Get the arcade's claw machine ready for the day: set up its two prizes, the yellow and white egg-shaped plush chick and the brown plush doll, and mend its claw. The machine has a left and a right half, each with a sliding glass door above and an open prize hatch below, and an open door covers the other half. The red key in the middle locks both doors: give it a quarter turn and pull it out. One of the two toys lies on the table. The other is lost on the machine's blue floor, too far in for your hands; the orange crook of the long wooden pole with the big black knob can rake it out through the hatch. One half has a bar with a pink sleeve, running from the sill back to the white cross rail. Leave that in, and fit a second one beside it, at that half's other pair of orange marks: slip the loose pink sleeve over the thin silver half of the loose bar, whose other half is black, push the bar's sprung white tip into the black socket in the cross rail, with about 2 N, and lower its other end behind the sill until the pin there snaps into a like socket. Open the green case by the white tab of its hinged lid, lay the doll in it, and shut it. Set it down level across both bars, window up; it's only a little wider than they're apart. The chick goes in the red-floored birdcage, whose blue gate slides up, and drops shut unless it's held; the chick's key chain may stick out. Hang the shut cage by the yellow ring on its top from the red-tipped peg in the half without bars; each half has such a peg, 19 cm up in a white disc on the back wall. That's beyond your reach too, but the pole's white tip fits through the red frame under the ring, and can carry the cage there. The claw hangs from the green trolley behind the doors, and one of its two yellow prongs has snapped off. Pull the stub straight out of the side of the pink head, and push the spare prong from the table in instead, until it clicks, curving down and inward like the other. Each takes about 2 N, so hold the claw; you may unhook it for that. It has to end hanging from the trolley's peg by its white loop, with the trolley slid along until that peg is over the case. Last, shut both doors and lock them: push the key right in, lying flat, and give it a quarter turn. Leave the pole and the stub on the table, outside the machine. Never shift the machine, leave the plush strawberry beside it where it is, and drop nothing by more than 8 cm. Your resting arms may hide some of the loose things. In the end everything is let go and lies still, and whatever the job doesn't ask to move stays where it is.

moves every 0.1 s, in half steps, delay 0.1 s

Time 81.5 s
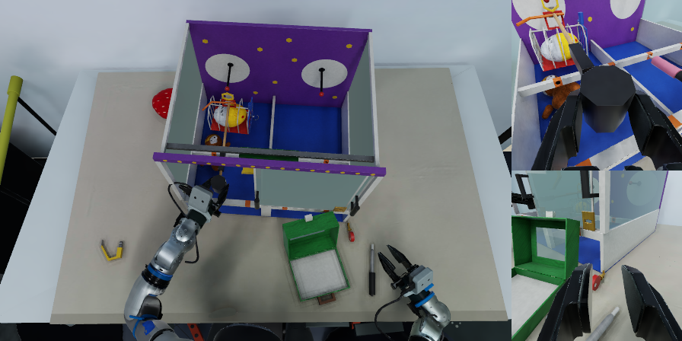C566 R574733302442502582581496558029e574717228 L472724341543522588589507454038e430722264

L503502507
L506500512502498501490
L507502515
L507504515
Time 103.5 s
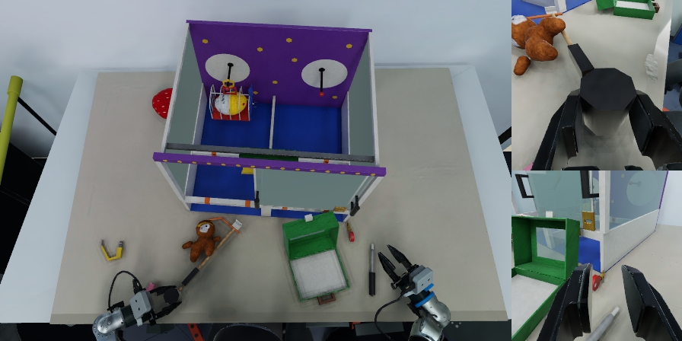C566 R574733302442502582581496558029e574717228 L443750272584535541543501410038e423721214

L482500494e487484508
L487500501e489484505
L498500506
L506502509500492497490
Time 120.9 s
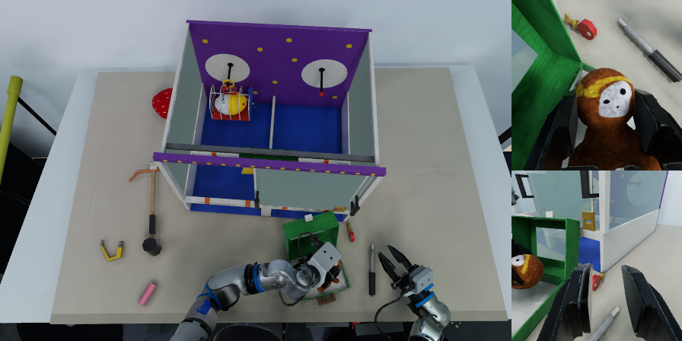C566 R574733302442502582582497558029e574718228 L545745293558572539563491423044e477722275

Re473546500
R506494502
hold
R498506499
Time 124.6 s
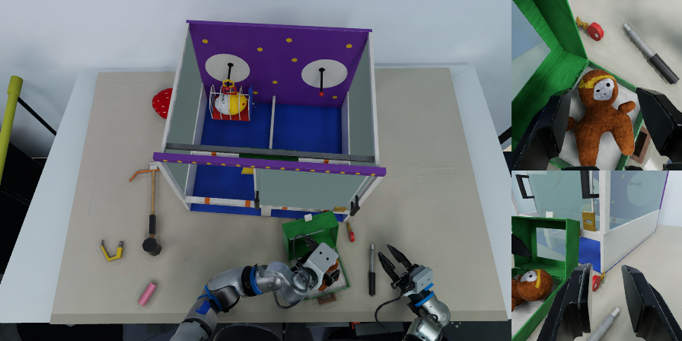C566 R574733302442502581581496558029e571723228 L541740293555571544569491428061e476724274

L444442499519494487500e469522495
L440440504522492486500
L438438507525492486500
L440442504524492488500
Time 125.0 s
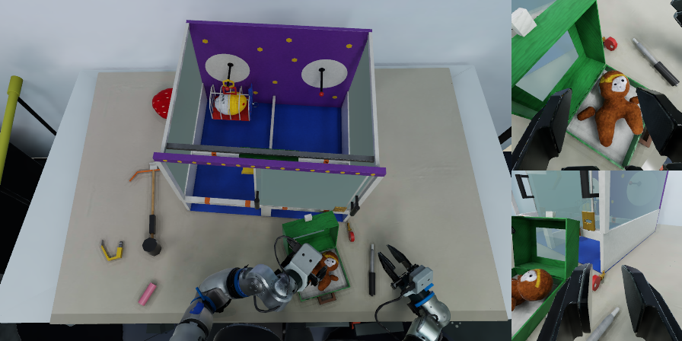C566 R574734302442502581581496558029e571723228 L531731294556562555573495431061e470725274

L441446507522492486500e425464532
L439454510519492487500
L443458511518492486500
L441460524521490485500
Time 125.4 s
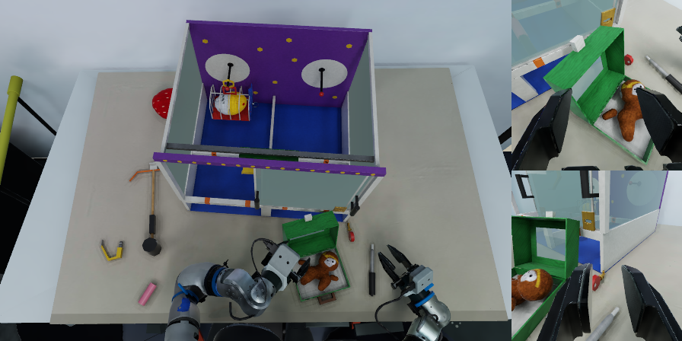C566 R574734302442502581581496558029e571723228 L519722296555550566577500436061e458721278

L440462536523490485500e421482493
L438464542525488486500e418480488
L439468547525488486500
L447472546523492485500
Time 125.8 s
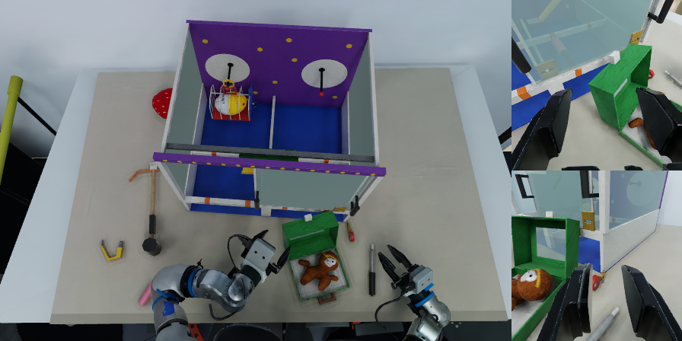C566 R574734302442502581581496558029e571723228 L508718302554538575581502441061e444719276

Re505490496 L443472555524488488500
Re505490496 L443470555527490487500
L440470560527488487500
L436472562525486489500
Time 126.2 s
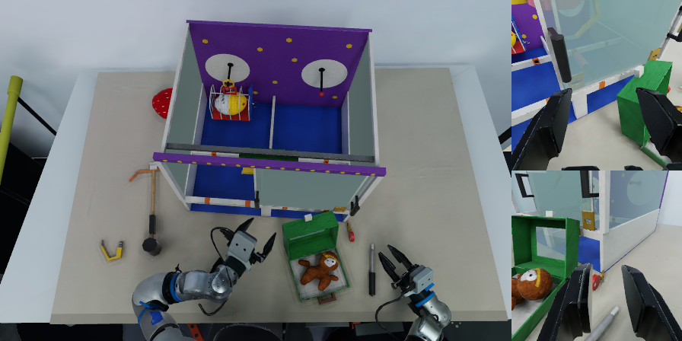C566 R574734302442503581581496558029e572722228 L498716310552526581584502446061e435720270

L468474558519490491500
L497486552512494497500
L515496550507498497500
L517506549
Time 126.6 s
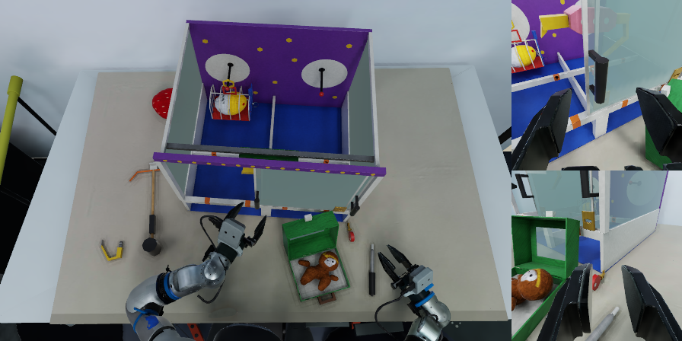C566 R574734302442502581581496558029e572722228 L494714319550516585586502450061e432721267

L507504535502496501460
L500498517502496501460
L495496506503498502463
L496494505503498502483
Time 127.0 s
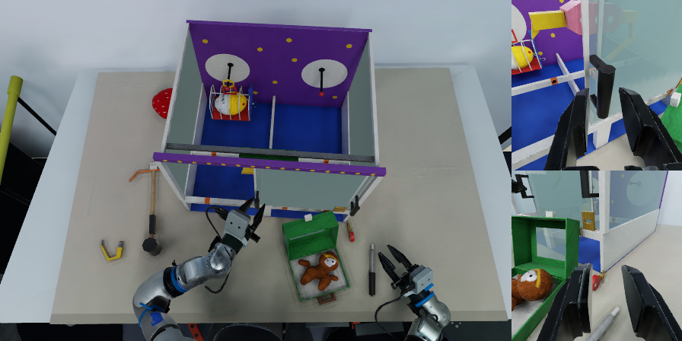C566 R574734302442502581581496558029e572722228 L497715324549516585586502450022e435722269

L496494505503498502494
L495494504
L498494503
L498494503
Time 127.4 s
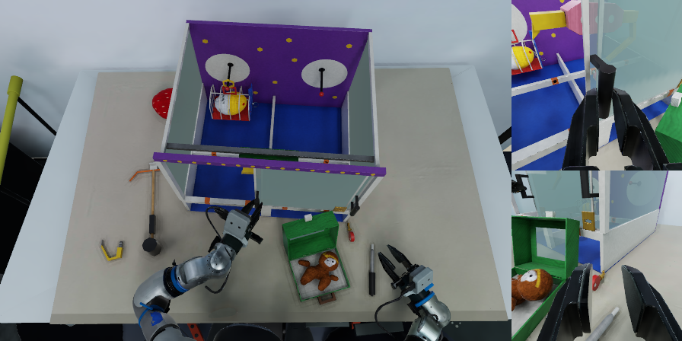C566 R574734302442502581581496558029e572721227 L496715324549516586587503450013e435721269

L498494503
L498496503
L498494503
L498494503
R474488509500502500510 L471496506
R447474516500502500510 L445494508
R423462521500500500506 L424494510
R443468518 L447494506
R443468518 L447494506
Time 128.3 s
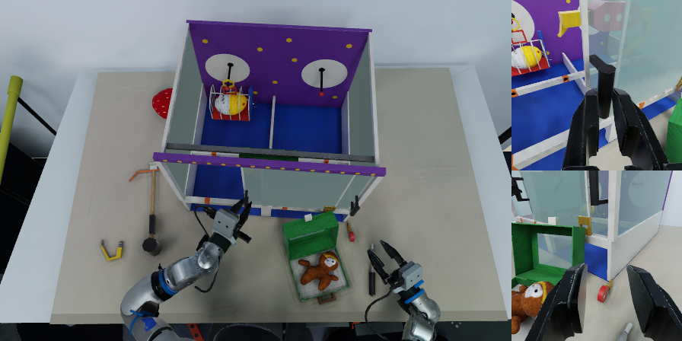C566 R567730304444504583582496556039e572720223 L489715325550516585586504449013e429719265

R439468520 L437494509
R426462521 L424496510
R448474514 L448496507e476492468
R445478515494502498500 L443494508e477490466
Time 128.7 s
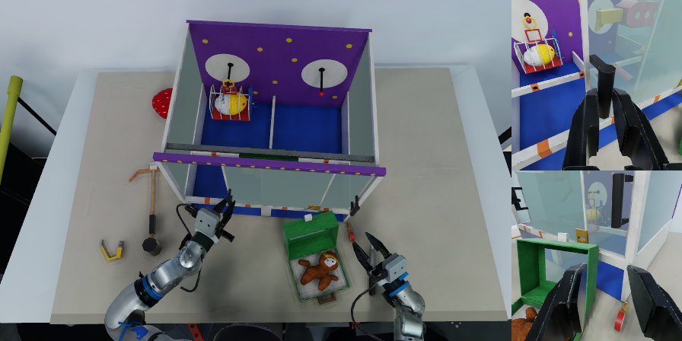C566 R557725308444503583582496556039e572718222 L479715325549516586586504450013e422716258

R438478517488506496500 L429494510
R427476516485504494500 L419494510
R438486514481504492500 L417496509
R449494513477506488500 L413494511
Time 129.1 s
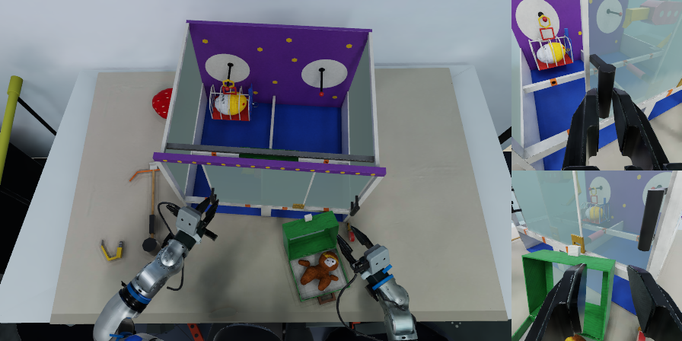C566 R547722311446511584584497554039e575714223 L468715326550515586586503449013e418713252

R460498511477506488500 L420494509
R463502508471508486500 L427494509
R463504510466510485500 L431494510
R460510508461510482500 L434496509
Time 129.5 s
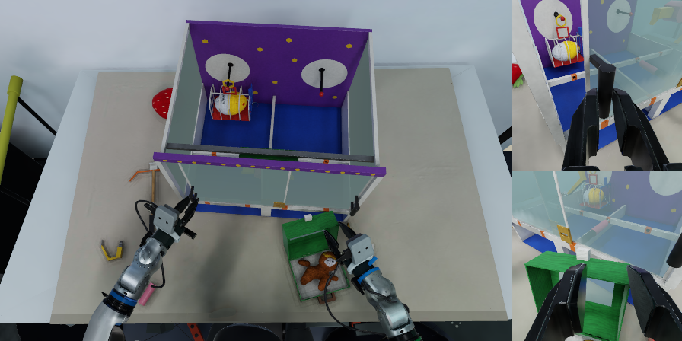C566 R540721314452529583586497551039e578707229 L456715327550515585586503449013e415710247

R462514505458510482500 L434496509
R464522502456512483500 L451496507
R467528501453512483500 L469496505
R484534496463508490500 L488496503500494500522
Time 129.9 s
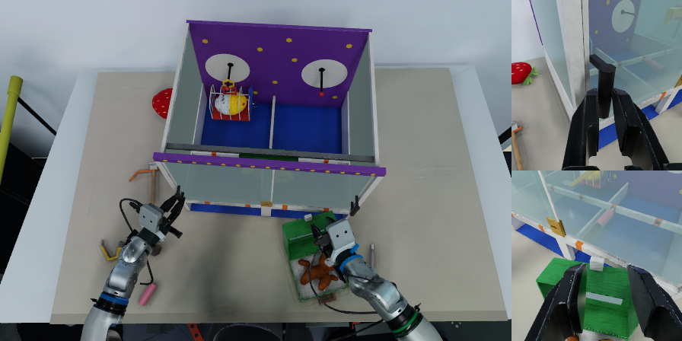C566 R532719316460549578588496548039e579698242 L449715327551515585586502448013e415709245

R499538492473506493500 L495496504500496500522
R506520495488506496500 L500496503500498500513
L503494500
R498494503 L488498472499500502511
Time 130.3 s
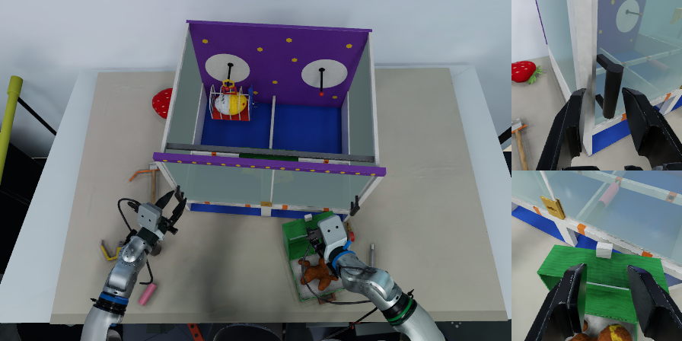C566 R531725315464561571589499546039e578699248 L447715328549515586587502451034e415708244

R500492503 L472498446498500503511
R499492504 L466486431500500503506
R500492503 L471478437504502505500
R500494503 L473488441500502507500
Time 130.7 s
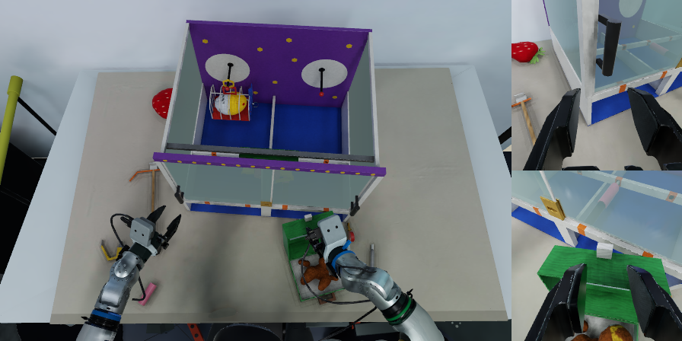C566 R531725315464560571589499546039e578700248 L442720318547522586588500452044e413706235

R499496502 L473510441495502511500
R500496500 L484504461496502509500
L484510461496504509500
L478522452490504510500
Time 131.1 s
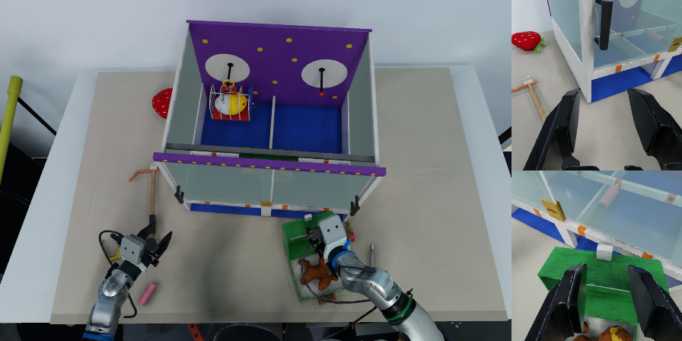C566 R531725315464560571589499546039e578700248 L438722309546526585588501452044e414706225

L468536438486502512500
L481518462491502509500
L481520462491502509500
L476530451487502511500
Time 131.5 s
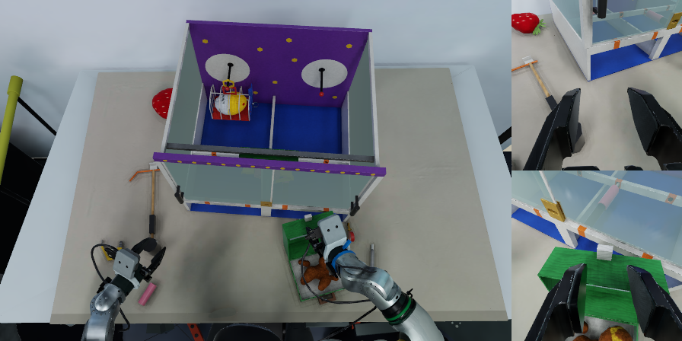C566 R531725315464560571589499546039e578700248 L433727300545534582587501451044e415706218

L469540436483502513500
L480522459491502509500
L480522459491502509500
L475530450489502509500
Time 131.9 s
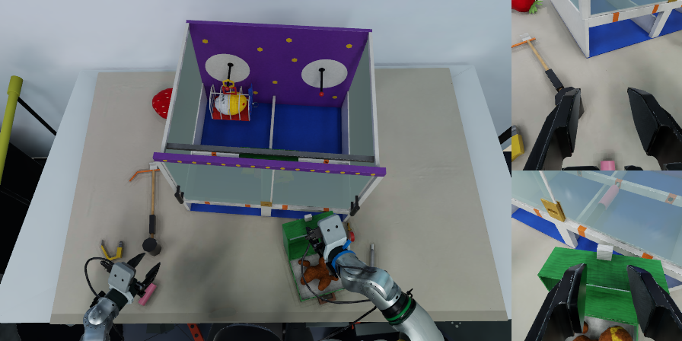C566 R531725315464560571589499546039e578700248 L430732292544542579587502451044e417705211

L465542436483500513500
L474526457489500509500
L474528457489500509500
L470534449486500509500
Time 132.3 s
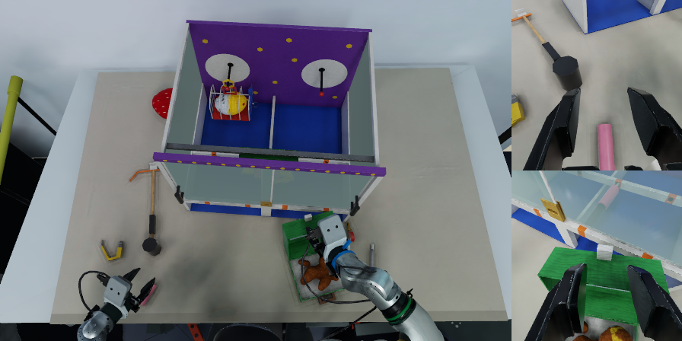C566 R531725315464560571589499546039e578700248 L426738283543549576587502450044e420704206

L466540438485500511500
L473532451487500508500
L479526458488502506500
L481524462488500506500
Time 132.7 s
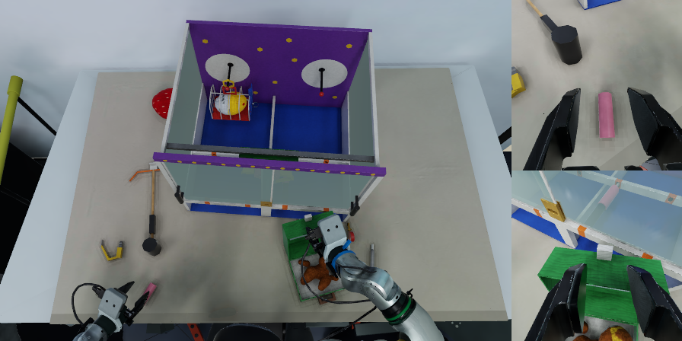C566 R531725315464560571589499546039e578700248 L421743275540556573586503450044e422704203

L479524460488500506500
L483520466491500506500
L484518471491500506500
L487516473492498504500
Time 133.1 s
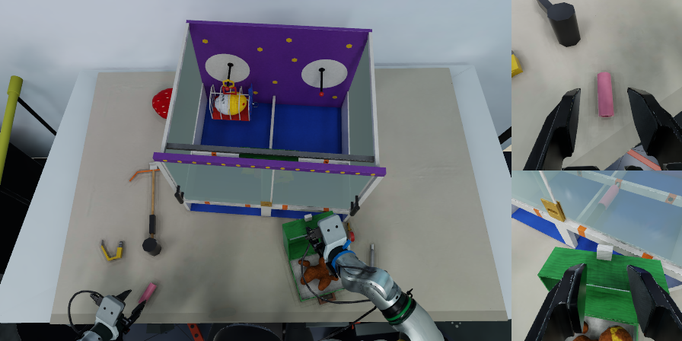C566 R531725315464560571589499546039e578700248 L419746271539560570586503449044e423703202

L488514476492498504500
L488512476492498504500
L488512476490500503500
L488512476492500501500
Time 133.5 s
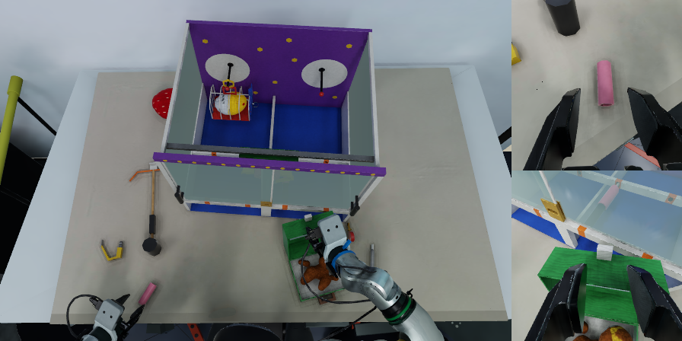C566 R531725315464560571589499546039e578700248 L418748268538562569586504449044e423704201

L490508480493498503500e505500494
L493504485
L495502489
L497500493
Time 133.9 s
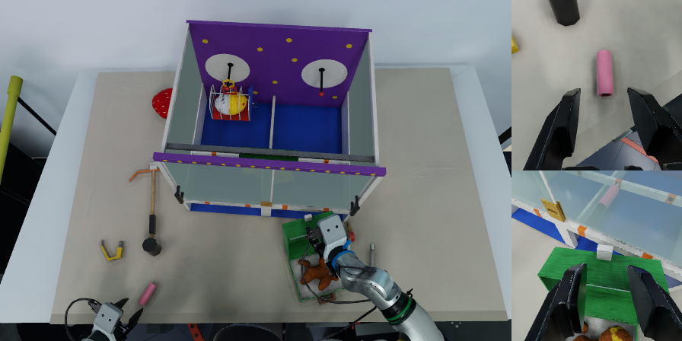C566 R531725315464560571589499546039e578700248 L417749266537563568586503450044e424704200

L496500492
L495500494
L496498495
L498500496
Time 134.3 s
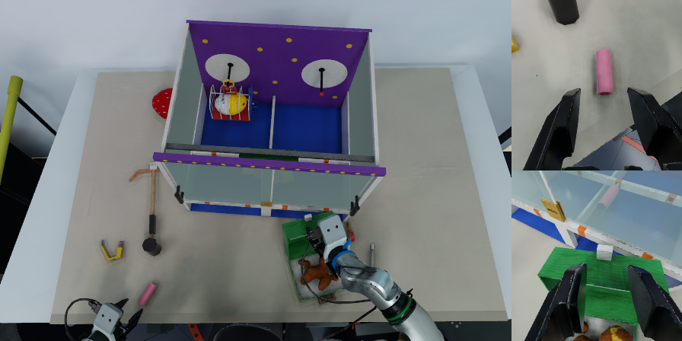C566 R531725315464560571589499546039e578700248 L417749266537564567586503450044e424704200

hold
hold
hold
R491512516498498499500
R484522533
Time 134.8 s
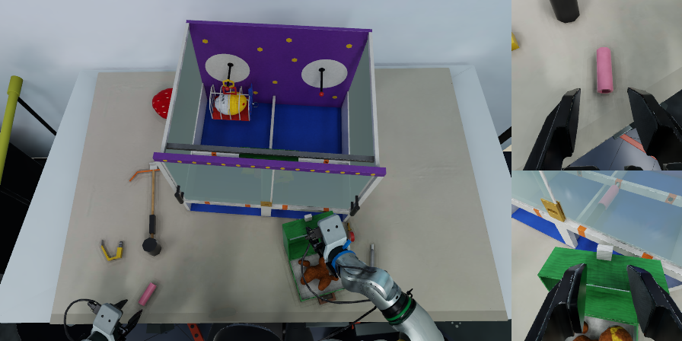C566 R530724315464560572589499546039e578701249 L416749265537565567586503450044e424703200

R483534537497498498495
R492540531495500496495
R499526519496500495495
R500512507498500496495
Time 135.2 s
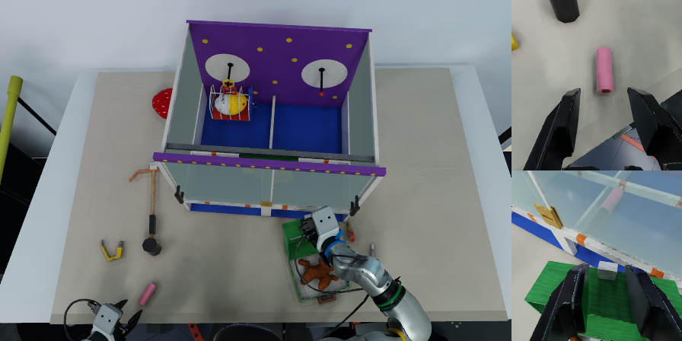C566 R528729322463560571588499547034e575705255 L416749265537565567586503450044e424703200

R500506500500500497495
R498504499500500500495
R497502498500500500495
R498502496500498500495
